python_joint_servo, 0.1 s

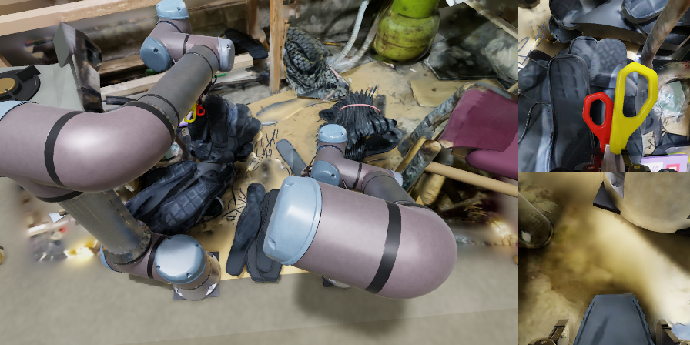R joints 67 -109 153 -120 -102 -41, 192 -229 15, -29 -10 -95, -33 94 0, 79. L joints 74 -84 98 -103 -90 -18, 541 209 222, -1 0 -100, -3 100 0, 19. Camera -193 41 914, 52 -3 -85, -8 -100 -1
right.servo_j([1.161, -1.907, 2.677, -2.098, -1.783, -0.712])
right.gripper.move(0.079)
left.servo_j([1.284, -1.463, 1.707, -1.800, -1.571, -0.308])
left.gripper.move(0.019)

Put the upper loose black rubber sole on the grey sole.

right.servo_j([1.185, -1.982, 2.611, -1.956, -1.774, -0.678])
left.gripper.move(0.000)
